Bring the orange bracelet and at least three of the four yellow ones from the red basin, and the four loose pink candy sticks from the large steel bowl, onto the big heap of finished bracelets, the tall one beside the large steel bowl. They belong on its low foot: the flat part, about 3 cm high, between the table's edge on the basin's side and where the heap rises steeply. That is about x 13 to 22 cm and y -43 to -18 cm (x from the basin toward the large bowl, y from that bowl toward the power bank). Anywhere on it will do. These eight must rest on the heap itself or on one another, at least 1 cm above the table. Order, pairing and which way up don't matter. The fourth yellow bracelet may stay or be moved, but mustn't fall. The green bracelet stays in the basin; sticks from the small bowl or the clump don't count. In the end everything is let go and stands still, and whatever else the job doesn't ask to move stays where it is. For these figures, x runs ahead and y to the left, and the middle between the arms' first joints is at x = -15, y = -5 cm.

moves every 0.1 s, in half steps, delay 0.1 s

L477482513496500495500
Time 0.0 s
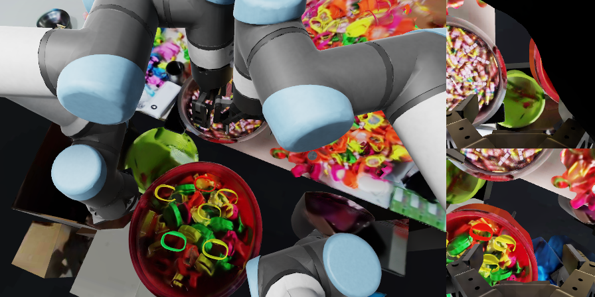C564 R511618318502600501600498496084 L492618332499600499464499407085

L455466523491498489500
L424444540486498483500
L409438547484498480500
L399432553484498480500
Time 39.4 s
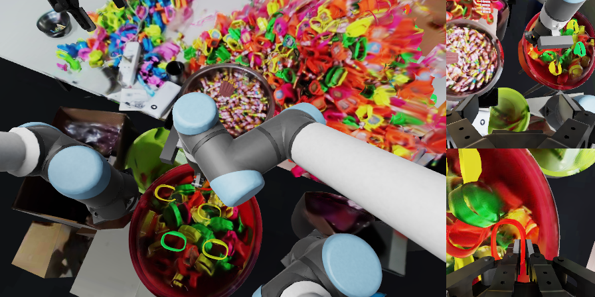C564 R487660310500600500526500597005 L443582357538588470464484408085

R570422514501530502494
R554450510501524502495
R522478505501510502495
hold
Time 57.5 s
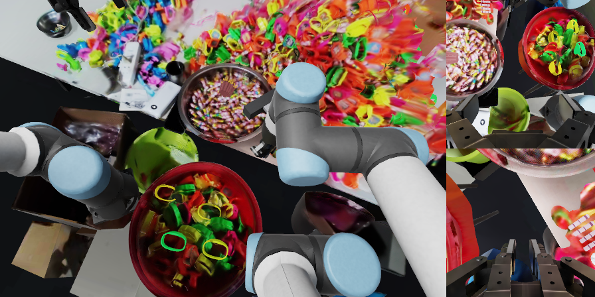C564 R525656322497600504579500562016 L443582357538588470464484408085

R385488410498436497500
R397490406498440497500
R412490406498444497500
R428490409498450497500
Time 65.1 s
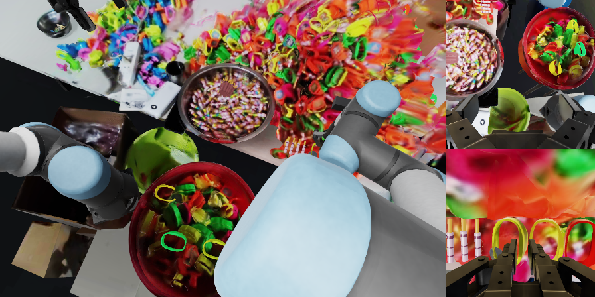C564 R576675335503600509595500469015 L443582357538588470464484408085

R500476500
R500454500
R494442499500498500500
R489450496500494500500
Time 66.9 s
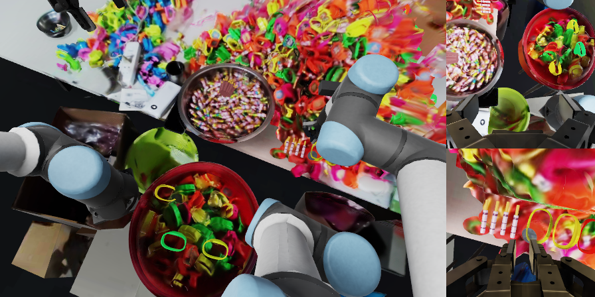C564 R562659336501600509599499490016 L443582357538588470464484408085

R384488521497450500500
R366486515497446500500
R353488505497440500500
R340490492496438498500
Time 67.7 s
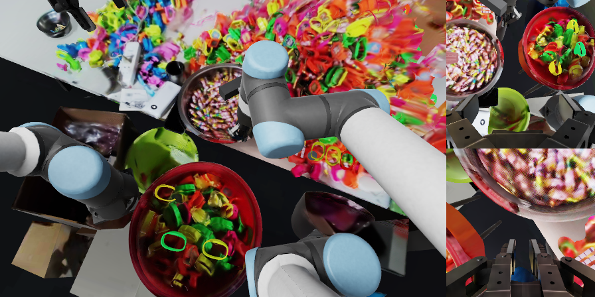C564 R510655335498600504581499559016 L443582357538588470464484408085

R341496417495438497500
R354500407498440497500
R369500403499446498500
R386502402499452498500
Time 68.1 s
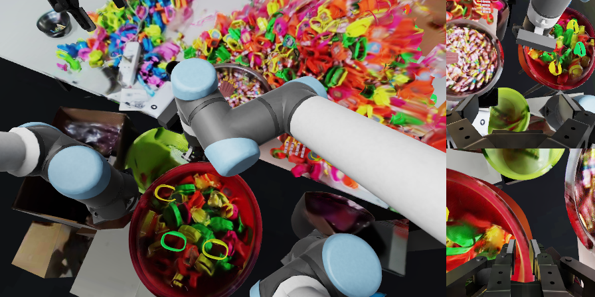C564 R481654319498600501552500585016 L443582357538588470464484408085

R405500410498458497500
R426502421498466497500
R447502440499474498500
R470502462500484500500
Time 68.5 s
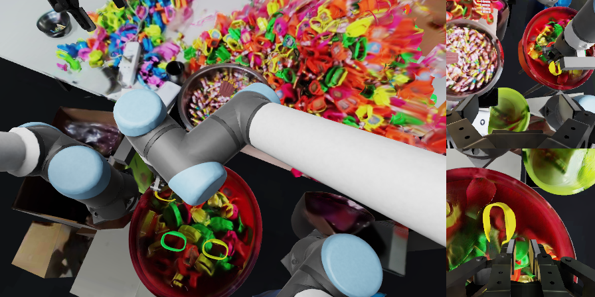C564 R465654303500600500529500596016 L443582357538588470464484408085

R488502484500492500500
R495500497
hold
hold
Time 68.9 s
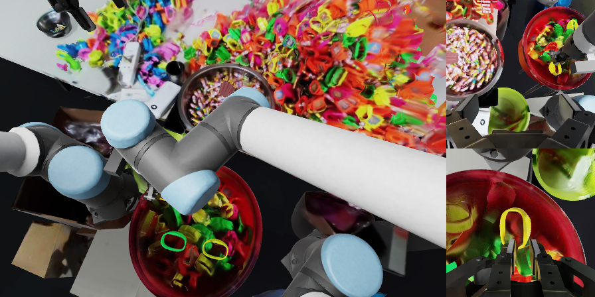C564 R462654300500600500524500597016 L443582357538588470464484408085

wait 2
R495512504
R492522509
R490530510
R494530505
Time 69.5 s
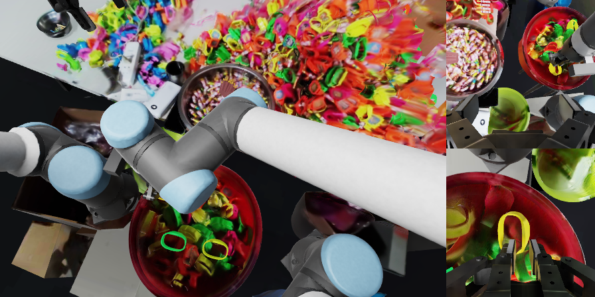C564 R461656301500600500524500597016 L443582357538588470464484408085

R498534501
R502524499
R502518499
R502514499
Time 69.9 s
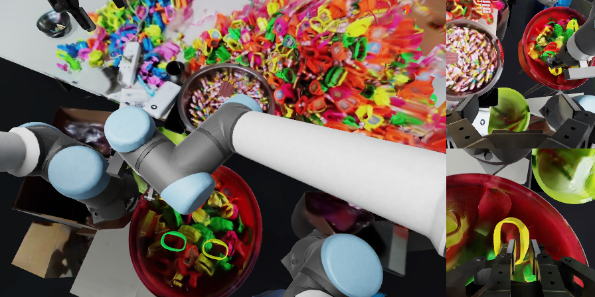C564 R460661302500600500524500597016 L443582357538588470464484408085

R502514499
R502508499
R502504499500498500484
R502502499500498500484
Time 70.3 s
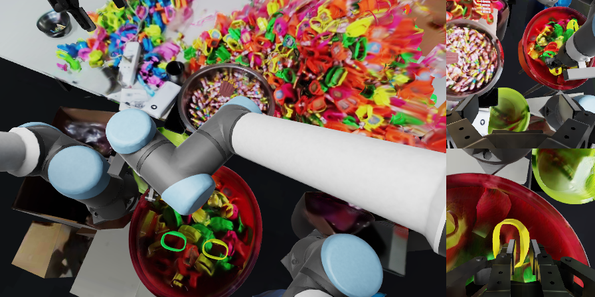C564 R460663302500600500523500597016 L443582357538588470464484408085

R502502499500498500484
R502500499499500498494
R502476499499500498494
R502454499500500500494
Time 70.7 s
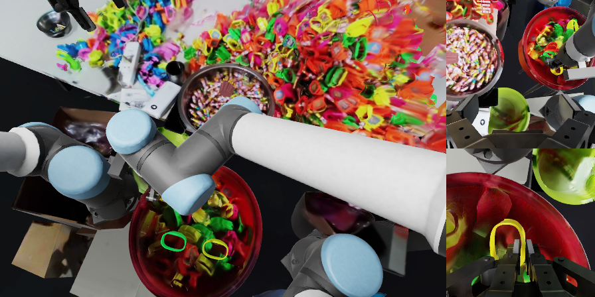C564 R460662301500600500523500597005 L443582357538588470464484408085

R511430504501506502494
R519424508501510502494
R548420518503522500494
R567420526503530500494
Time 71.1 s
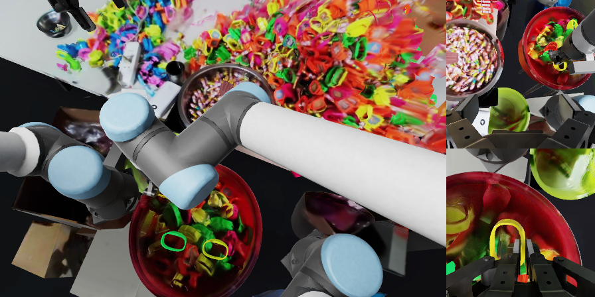C564 R463651302500600500527500596005 L443582357538588470464484408085

R553448522503524500494
R523476510501512502494
hold
hold
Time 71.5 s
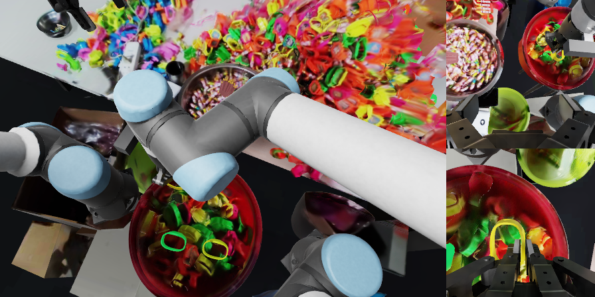C564 R470643305500600501538499593005 L443582357538588470464484408085

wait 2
R505500506
R519506523500510500494
R539514548501522502494
R565522571501536502494
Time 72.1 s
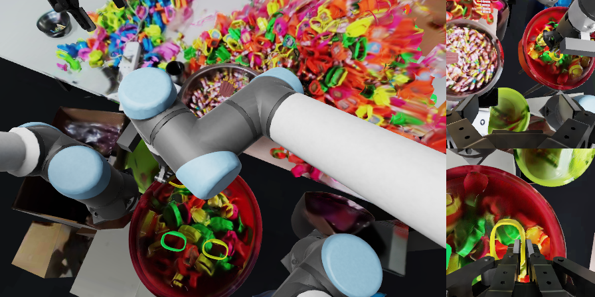C564 R472644307500600501541499591005 L443582357538588470464484408085

R587528587502546503494
R609534595502554503494
R629538597502560503494
R648542592502566503494
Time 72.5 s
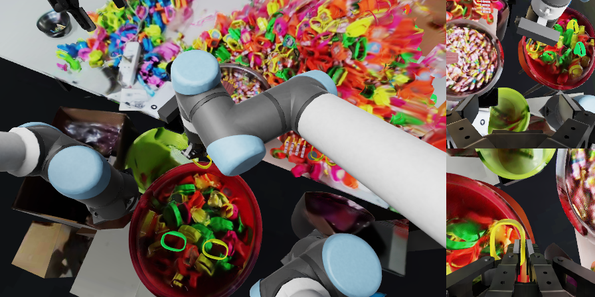C564 R489649323498600503566499575005 L443582357538588470464484408085

R660542582502570503494
R669544567504572502494
R672544552504574502494
R670544533504572502494
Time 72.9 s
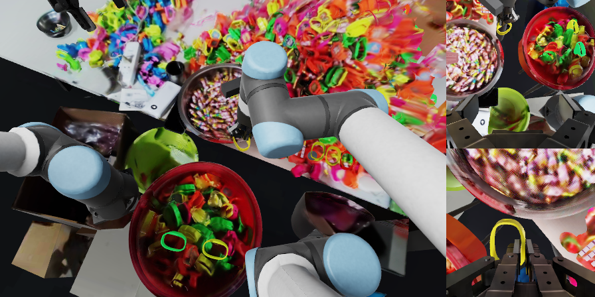C564 R518657337499600505592499539005 L443582357538588470464484408085

R662542517504570502494
R651540503504564502494
R633536491504560502494
R614530486503552500494
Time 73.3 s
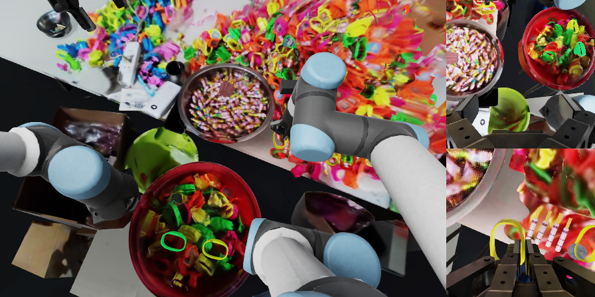C564 R547664340501600508600500497005 L443582357538588470464484408085

R590524482503544500494
R566518483503532500494
R541512488503520500494
R516506495502508499494
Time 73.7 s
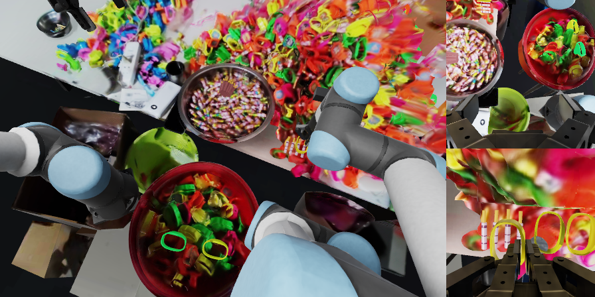C564 R563669337503600510596500471005 L443582357538588470464484408085

R504502499
hold
hold
hold
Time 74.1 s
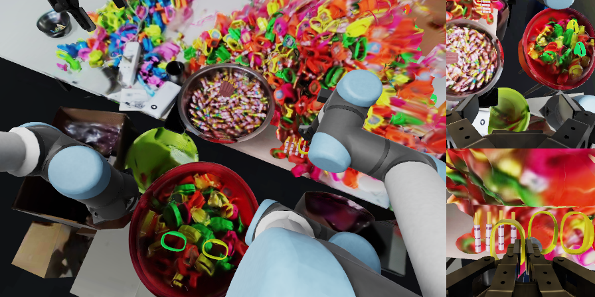C564 R564669337503599510595500469005 L443582357538588470464484408085

R502510506
R504520515
R503520513
R499520506
R499520498
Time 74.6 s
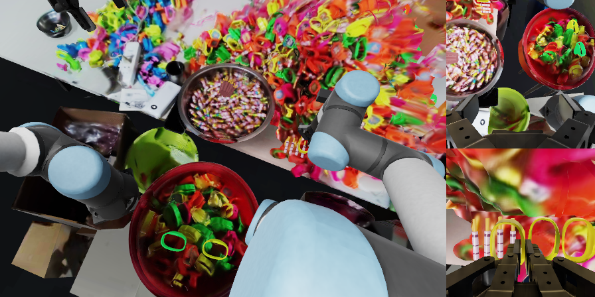C564 R565672339503599510595500469005 L443582357538588470464484408085

R499522498
R499514498
R500508500498500501514
R500504500498500501511
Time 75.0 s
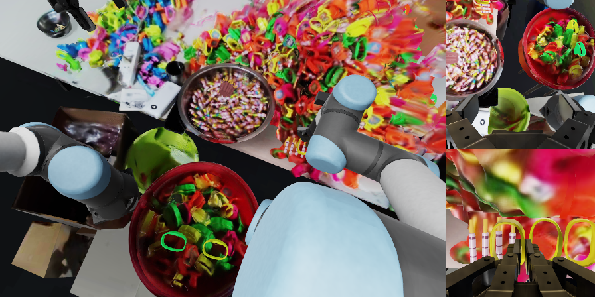C564 R565674339503599510595500469005 L443582357538588470464484408085

R500500500498500501511
hold
R499474498
R498452497
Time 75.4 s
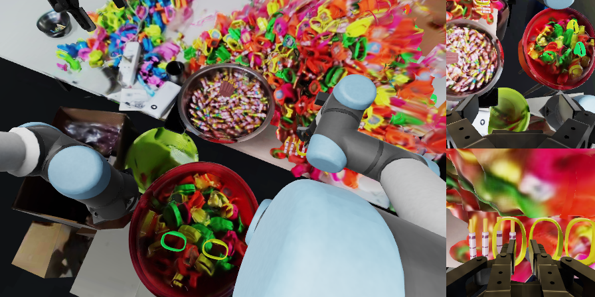C564 R565674339503600509595500469016 L443582357538588470464484408085

R504416489502500499526
R509400483502500499526
R519392472502500499540
R525398467500500500540
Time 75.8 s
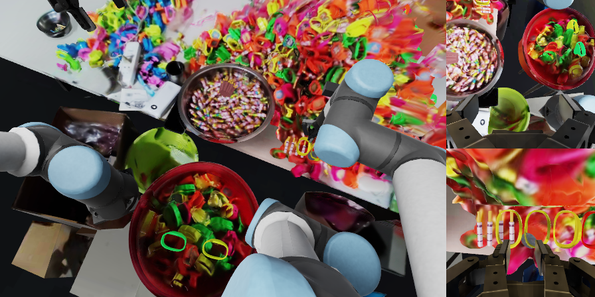C564 R566660336503599510595500469034 L443582357538588470464484408085

R531418468500500500540
R533432471500500500533
R520464484500500500522
R509482493500500500510
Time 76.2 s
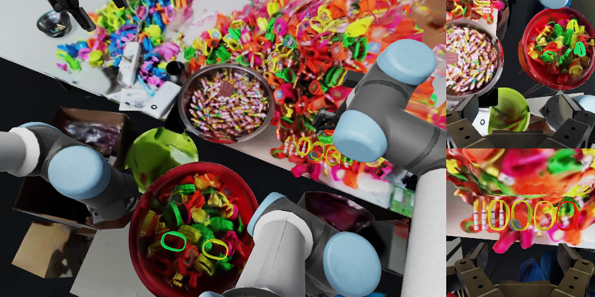C564 R571646331503600509595500469079 L443582357538588470464484408085

hold
hold
hold
hold
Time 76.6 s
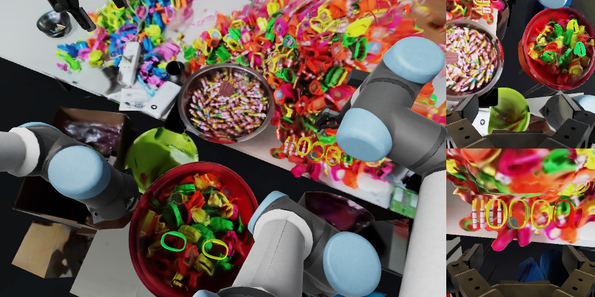C564 R571645330503600509595500469084 L443582357538588470464484408085

hold
hold
hold
hold
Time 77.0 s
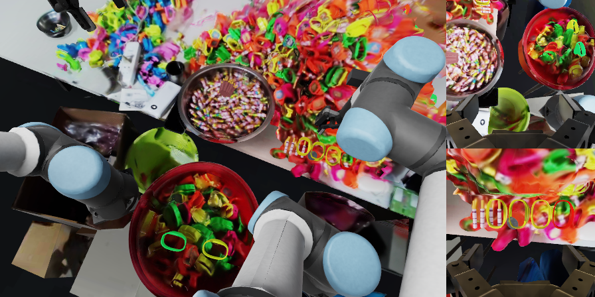C564 R571645330503600509595500469084 L443582357538588470464484408085

hold
hold
hold
hold
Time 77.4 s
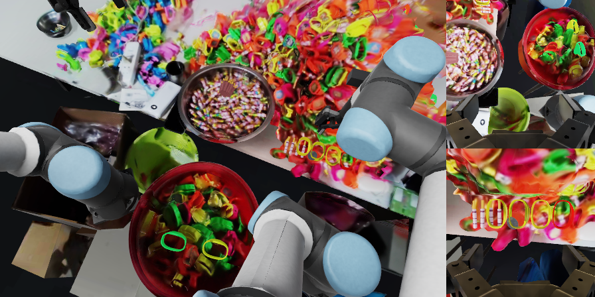C564 R571645330503600509595500469084 L443582357538588470464484408085

done
